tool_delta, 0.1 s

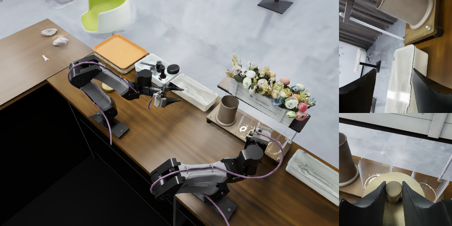R 358 882 601, 42 -4 90, 90 -4 -43, 21. L 47 930 865, 97 11 -22, -20 86 -46, 50. Camera 1092, 0 78 63, 100 1 0

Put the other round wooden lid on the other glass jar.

R494563465471499501479 L446505431525459461499
